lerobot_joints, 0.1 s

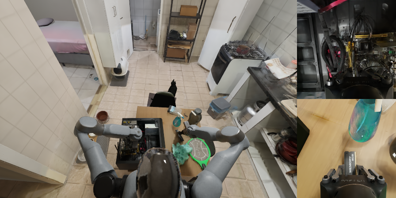R joints 37 50 -120 89 118 -15 6, 555 -261 39, 38 19 -90, 37 -93 -4, 33. L joints 148 49 -80 -114 21 -3 56, 401 151 72, 16 1 -99, -8 100 -1, 11. Camera -89 33 1241, 67 3 -74, 6 -100 2
{"right_j1.pos": 37.0, "right_j2.pos": 49.8, "right_j3.pos": -120.0, "right_j4.pos": 89.2, "right_j5.pos": 118.3, "right_j6.pos": -15.0, "right_j7.pos": 6.3, "right_grip.pos": 33, "left_j1.pos": 148.5, "left_j2.pos": 48.9, "left_j3.pos": -80.4, "left_j4.pos": -113.8, "left_j5.pos": 20.9, "left_j6.pos": -2.8, "left_j7.pos": 56.2, "left_grip.pos": 11}

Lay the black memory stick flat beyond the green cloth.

{"right_j1.pos": 35.3, "right_j2.pos": 51.0, "right_j3.pos": -120.0, "right_j4.pos": 87.8, "right_j5.pos": 117.8, "right_j6.pos": -14.1, "right_j7.pos": 6.6, "right_grip.pos": 19, "left_j1.pos": 148.5, "left_j2.pos": 48.9, "left_j3.pos": -80.4, "left_j4.pos": -113.8, "left_j5.pos": 20.9, "left_j6.pos": -2.8, "left_j7.pos": 56.2, "left_grip.pos": 10}
